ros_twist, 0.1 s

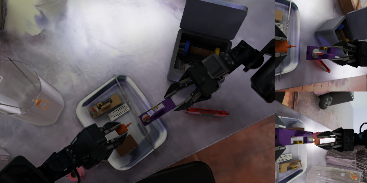R 321 -103 148, -28 87 -41, 95 30 -2, 30. L 282 57 144, 26 -74 -62, -94 -34 2, 21. Camera 206 25 1006, 19 -5 -98, -26 -97 0

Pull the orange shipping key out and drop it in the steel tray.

right_twist: {linear: {x: -0.001, y: 0.012, z: 0.017}, angular: {x: -0.39, y: -0.15, z: 0.07}}
right_gripper: {position: 0.000}
left_twist: {linear: {x: 0.043, y: 0.097, z: -0.087}, angular: {x: 0.29, y: 0.10, z: 0.26}}
left_gripper: {position: 0.000}
